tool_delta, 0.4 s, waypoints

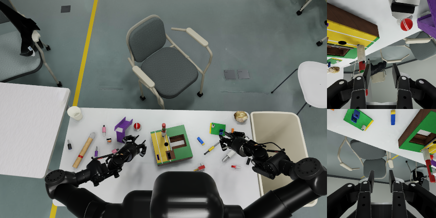R 301 1111 348, -35 72 60, -86 1 -51, 30. L -127 1191 350, 34 68 65, -79 -16 59, 41. Camera 1372, 0 91 41, 100 0 0

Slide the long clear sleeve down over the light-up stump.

R500500500500500500499 L559522446492504491501
